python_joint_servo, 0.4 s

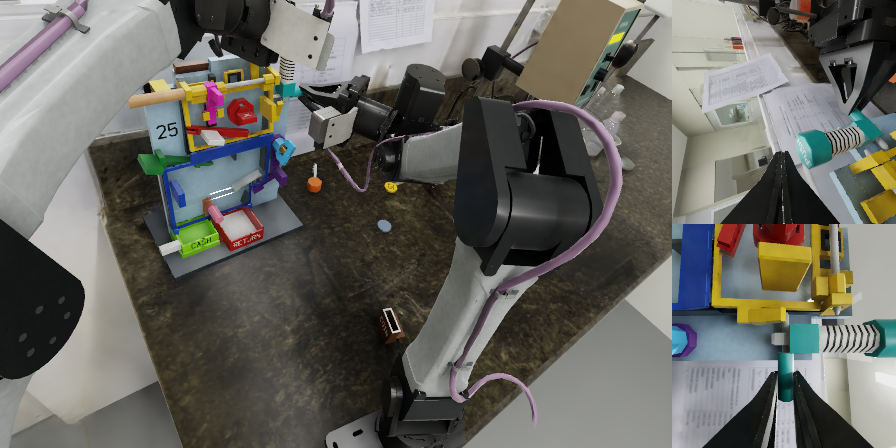R joints -21 104 58 45 -63 -91, 471 -247 269, 74 67 -1, 1 0 100, 12. L joints -39 128 141 -34 13 95, 465 -199 383, 56 -75 -35, -22 28 -94, 0. Camera -34 6 597, 54 -41 -74, -41 -89 20
right.servo_j([-0.358, 1.808, 1.013, 0.777, -1.097, -1.582])
right.gripper.move(0.012)
left.servo_j([-0.689, 2.242, 2.466, -0.595, 0.226, 1.652])
left.gripper.move(0.000)

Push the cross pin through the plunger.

right.servo_j([-0.355, 1.808, 1.011, 0.776, -1.114, -1.585])
right.gripper.move(0.041)
left.servo_j([-0.689, 2.239, 2.466, -0.595, 0.226, 1.652])
